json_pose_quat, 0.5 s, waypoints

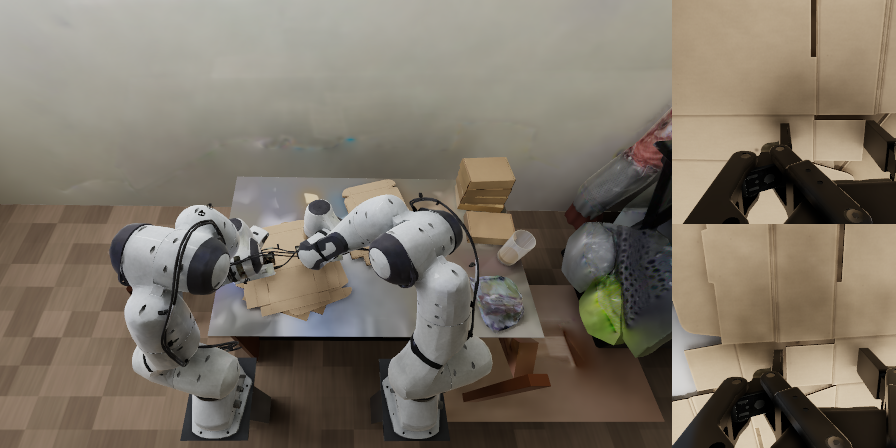R 446 31 17, -3 10 -99, -25 96 10, 61. L 393 222 16, 3 -10 -99, -25 96 -11, 59. Camera -142 -31 1247, 52 -2 -86, 0 -100 2
{"right": {"position": [0.446, 0.031, 0.017], "rotation": [0.010, 0.127, -0.991, -0.049], "gripper": 0.061}, "left": {"position": [0.393, 0.222, 0.016], "rotation": [0.007, -0.126, 0.991, -0.053], "gripper": 0.059}}

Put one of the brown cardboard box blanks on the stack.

{"right": {"position": [0.446, 0.032, 0.016], "rotation": [0.010, 0.128, -0.990, -0.050], "gripper": 0.060}, "left": {"position": [0.396, 0.213, 0.016], "gripper": 0.060}}
